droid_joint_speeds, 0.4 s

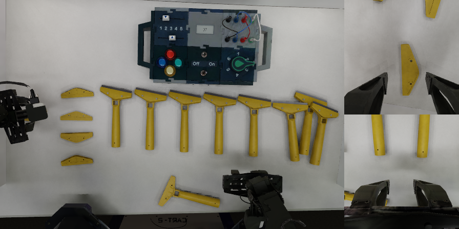R joints 21 -8 58 -1 42 -157, 192 -214 113, -1 0 -100, -2 -100 0, 44. L joints 24 28 21 0 40 101, 363 450 49, 1 0 -100, -98 -18 -1, 51. Camera 431 -9 875, -8 1 -100, 0 -100 -1

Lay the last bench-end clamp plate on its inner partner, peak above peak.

[0.00, 0.00, 0.00, 0.00, 0.00, 0.00, 0.38, 0.07, 0.04, 0.01, -0.03, -0.06, 0.04, 0.27]
